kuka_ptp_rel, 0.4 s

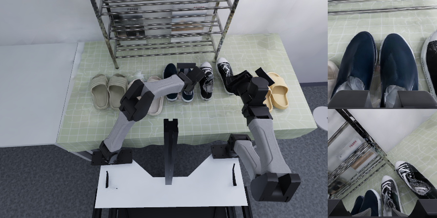R joints -5 38 31 -10 -2 39, 286 -288 205, 96 -4 -28, -22 -76 -61, 38. L joints -54 131 104 -31 -37 -41, 375 -84 48, 74 1 -68, -2 -100 -4, 7. Camera -190 43 879, 45 -1 -89, -5 -100 -1

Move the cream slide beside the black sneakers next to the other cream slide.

R: PTP_REL {A1 -0.30, A2 0.01, A3 0.01, A4 0.05, A5 -0.29, A6 -0.07}
R: GRIP(37.3)
L: PTP_REL {A1 0.02, A2 0.07, A3 0.17, A4 -0.18, A5 -0.04, A6 0.05}
L: GRIP(0.0)
